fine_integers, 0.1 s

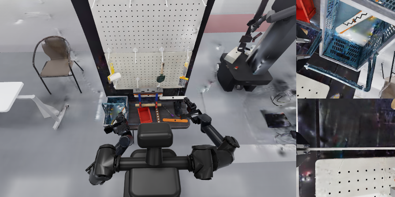R 599 -302 233, 93 36 -1, 1 0 100, 5. L 433 236 264, 81 14 -57, 48 39 78, 21. Camera -156 18 1342, 57 1 -82, 0 -100 -1
59869,-30206,23306,10241,14785,14722,450,43263,23567,26435,11916,19635,7873,2143

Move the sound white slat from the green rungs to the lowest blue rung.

59811,-27572,23196,10196,14849,14788,0,43286,23574,26456,11910,19635,7868,2190
